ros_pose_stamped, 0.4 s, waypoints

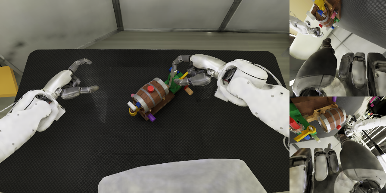R 533 -52 199, -3 73 -69, -100 -3 2, 35, tips -42 -75 200, -38 -115 199, -18 -77 99, 1 -78 93, 19 -85 82. L 545 252 149, 29 -82 -50, 95 32 2, 93, tips -63 48 198, -65 156 197, -21 74 101, -1 77 95, 18 83 84. Camera 176 52 786, 42 0 -91, 1 -100 0
right_pose: {position: {x: 0.5333, y: -0.0520, z: 0.1986}, orientation: {x: -0.657, y: 0.641, z: 0.290, w: 0.271}}
right_gripper: {position: 0.0346}
right_thumb: {thumb_x: -0.0423, thumb_y: -0.0754, thumb_z: 0.1996}
right_index: {index_x: -0.0381, index_y: -0.1152, index_z: 0.1991}
right_middle: {middle_x: -0.0185, middle_y: -0.0769, middle_z: 0.0992}
right_ring: {ring_x: 0.0013, ring_y: -0.0783, ring_z: 0.0932}
right_little: {little_x: 0.0191, little_y: -0.0848, little_z: 0.0820}
left_pose: {position: {x: 0.5454, y: 0.2519, z: 0.1487}, orientation: {x: 0.508, y: 0.700, z: -0.283, w: 0.414}}
left_gripper: {position: 0.0929}
left_thumb: {thumb_x: -0.0626, thumb_y: 0.0482, thumb_z: 0.1984}
left_index: {index_x: -0.0645, index_y: 0.1564, index_z: 0.1973}
left_middle: {middle_x: -0.0210, middle_y: 0.0742, middle_z: 0.1014}
left_ring: {ring_x: -0.0010, ring_y: 0.0768, ring_z: 0.0947}
left_little: {little_x: 0.0176, little_y: 0.0829, little_z: 0.0837}

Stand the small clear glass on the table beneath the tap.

right_pose: {position: {x: 0.5476, y: -0.2354, z: 0.1487}, orientation: {x: -0.515, y: 0.694, z: 0.294, w: 0.408}}
right_gripper: {position: 0.0370}
right_thumb: {thumb_x: -0.0423, thumb_y: -0.0756, thumb_z: 0.1996}
right_index: {index_x: -0.0380, index_y: -0.1150, index_z: 0.1990}
left_pose: {position: {x: 0.5454, y: 0.2518, z: 0.1487}, orientation: {x: 0.508, y: 0.701, z: -0.283, w: 0.414}}
left_gripper: {position: 0.0954}
left_thumb: {thumb_x: -0.0625, thumb_y: 0.0485, thumb_z: 0.1985}
left_index: {index_x: -0.0642, index_y: 0.1557, index_z: 0.1975}
left_little: {little_x: 0.0175, little_y: 0.0831, little_z: 0.0835}
